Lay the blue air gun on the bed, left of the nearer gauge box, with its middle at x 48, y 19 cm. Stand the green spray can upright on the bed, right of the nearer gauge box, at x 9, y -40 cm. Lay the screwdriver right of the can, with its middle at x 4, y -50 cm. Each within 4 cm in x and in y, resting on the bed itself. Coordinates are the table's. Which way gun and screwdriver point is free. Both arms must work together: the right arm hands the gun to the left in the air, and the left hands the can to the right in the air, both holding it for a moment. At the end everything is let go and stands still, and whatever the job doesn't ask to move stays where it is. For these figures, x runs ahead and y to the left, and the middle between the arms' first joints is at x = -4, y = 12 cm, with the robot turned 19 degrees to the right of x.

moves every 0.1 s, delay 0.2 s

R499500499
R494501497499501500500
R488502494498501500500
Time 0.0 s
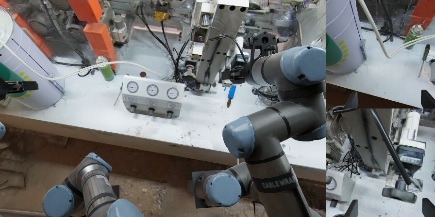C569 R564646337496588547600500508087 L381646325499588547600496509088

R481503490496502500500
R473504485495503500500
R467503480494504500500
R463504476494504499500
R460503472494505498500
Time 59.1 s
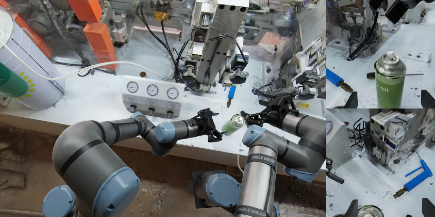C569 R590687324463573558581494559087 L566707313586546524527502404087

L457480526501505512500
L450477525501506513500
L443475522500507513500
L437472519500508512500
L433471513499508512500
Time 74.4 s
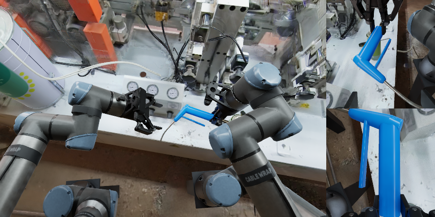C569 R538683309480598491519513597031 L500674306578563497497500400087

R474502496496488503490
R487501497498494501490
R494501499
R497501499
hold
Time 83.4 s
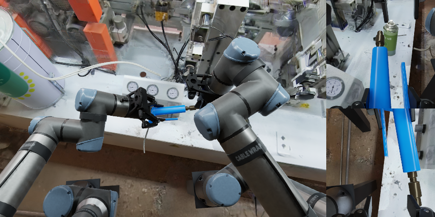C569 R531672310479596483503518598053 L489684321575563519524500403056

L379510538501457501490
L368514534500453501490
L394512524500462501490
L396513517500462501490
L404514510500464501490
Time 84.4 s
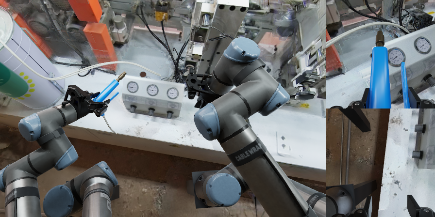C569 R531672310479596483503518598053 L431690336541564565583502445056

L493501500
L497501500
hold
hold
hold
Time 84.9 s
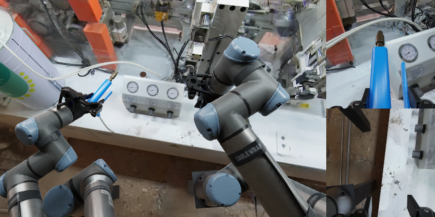C569 R531672310479596483503518598053 L428690336539564566586502448056

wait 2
L498503502
L491511506
L482525512
L471540518499501500490
L462556521
L457570521498501500490
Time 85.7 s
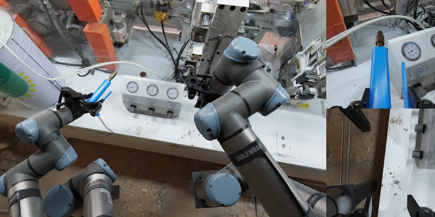C569 R531672310479596483503518598053 L426694338538564566586502448056

L455580517
L457586512498501499490
L462586505
L468582499
L476573495499501498490
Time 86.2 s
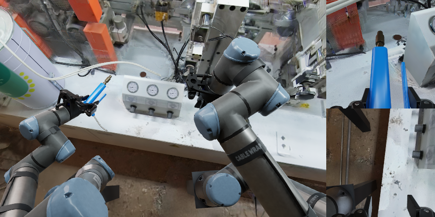C569 R531672310479596483503518598053 L413716344539566565585501448056

L483560493
L489544493
L494528495
L497516497
L499508498
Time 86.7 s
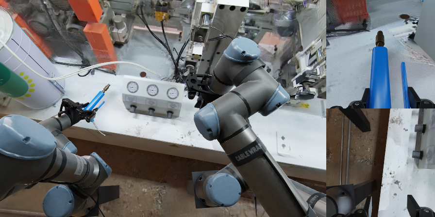C569 R531672310479596483503518598053 L406735342540566564585499447056

L500504499
L500501500
hold
hold
hold
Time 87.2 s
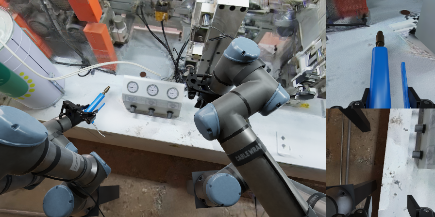C569 R531672310479596483503518598053 L406737342541566564585499447056

L502504505500499500490
L504508509501498500490
L506511513
L507513515502497500490
L508515516502497500490
L508515516502497500490
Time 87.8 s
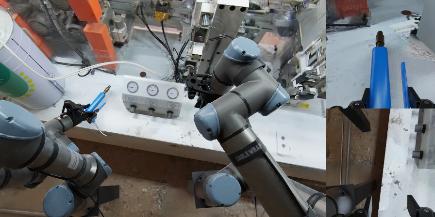C569 R531672310479596483503518598053 L407739344540565565585499448056

L507513514
L506511511
L505508509
L503506507
L502504505500500500531
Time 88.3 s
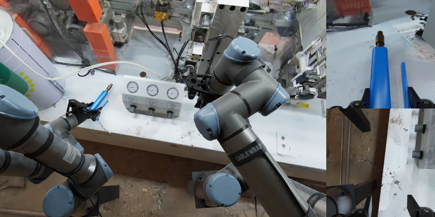C569 R531672310479596483503518598053 L409743348539564567587500450056

L501503503500500500531
L501502502500500500531
L500501501500500501531
L500500500500500501524
L500500500500500501508
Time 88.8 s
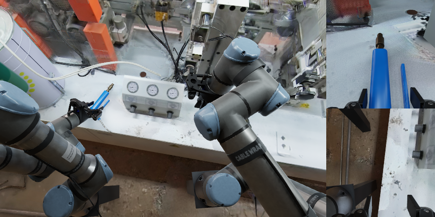C569 R531672310479596483503518598053 L410744349539564567587500450080

hold
hold
hold
hold
hold
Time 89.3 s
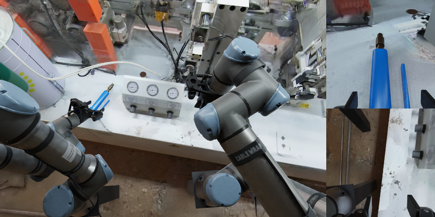C569 R531672310479596483503518598053 L410744349538564567587501450087

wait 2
L498496496
L496492492
L494489488
L492486486
L491485484
L491485484
L491485483
L493488487
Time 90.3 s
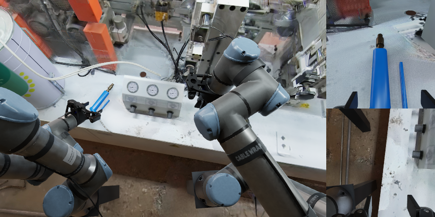C569 R531672310479596483503518598053 L408740346538564567587501450087

L493488487
L493488487
L494490489
L496492492
L498495495
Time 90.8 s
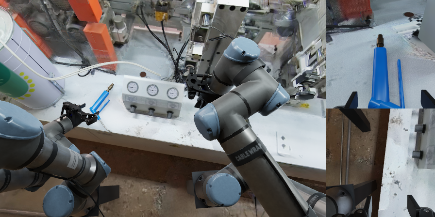C569 R531672310479596483503518598053 L405736341538564567587501450087

L499498497
hold
hold
hold
hold
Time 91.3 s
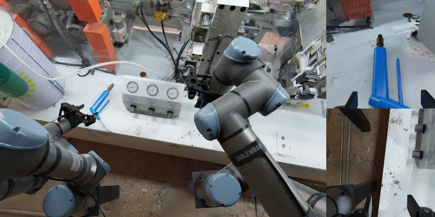C569 R531672310479596483503518598053 L405735340538564567587501450087

hold
hold
hold
hold
hold
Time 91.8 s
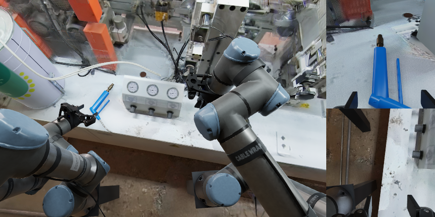C569 R531672310479596483503518598053 L405735340538564567587500450087

hold
hold
hold
hold
hold
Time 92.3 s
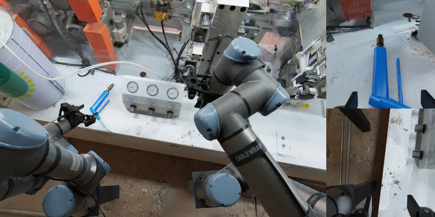C569 R531672310479596483503518598053 L405735340538564567587500450087

hold
hold
hold
hold
hold
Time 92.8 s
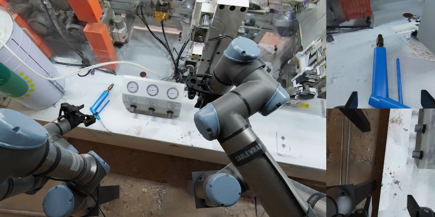C569 R531672310479596483503518598053 L405735340538564567587500450087

done
